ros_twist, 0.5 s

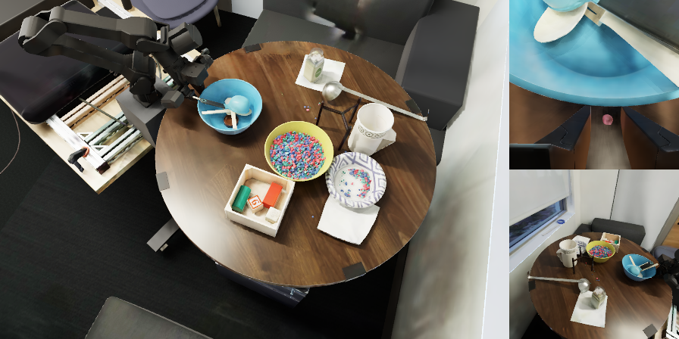R 149 89 26, 53 14 -84, 24 -97 -1, 19. Camera 702 -289 872, -31 33 -89, 74 68 0

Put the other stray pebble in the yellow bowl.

twist: {linear: {x: 0.003, y: -0.001, z: -0.015}, angular: {x: 0.04, y: -0.03, z: 0.00}}
gripper: {position: 0.013}
